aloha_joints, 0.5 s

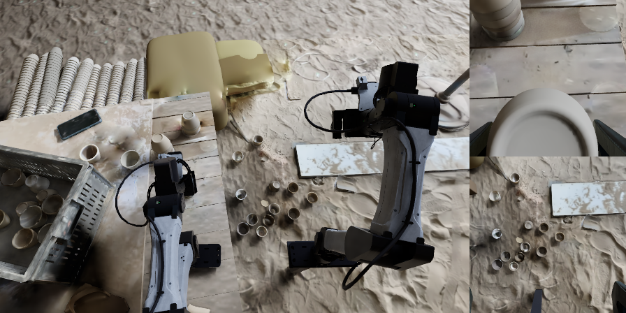R joints -12 77 99 -84 -6 -11, 274 -253 307, 47 0 -88, 0 -100 0, 98. L joints 7 39 30 -41 -1 0, 219 239 113, 63 9 -77, 13 -99 -1, 69. Camera -115 50 892, 47 1 -88, -1 -100 -2
[0.122, 0.687, 0.516, -0.712, -0.012, -0.004, 0.70, -0.218, 1.345, 1.728, -1.475, -0.098, -0.193, 1.00]

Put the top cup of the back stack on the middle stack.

[0.131, 0.694, 0.324, -0.486, 0.007, 0.007, 0.68, -0.218, 1.345, 1.728, -1.475, -0.098, -0.193, 1.00]
